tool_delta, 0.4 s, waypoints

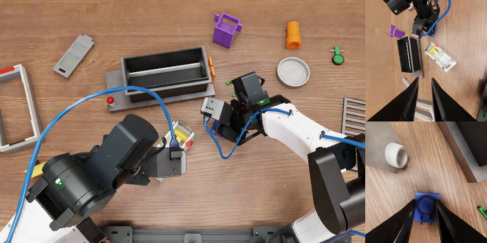R 113 873 271, -38 92 12, 31 0 95, 39. L -64 648 164, 26 83 49, 2 50 -87, 24. Camera 895, 1 95 31, 100 -1 0

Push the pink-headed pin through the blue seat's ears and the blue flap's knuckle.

R501502500500500500499 L500500500500500500500
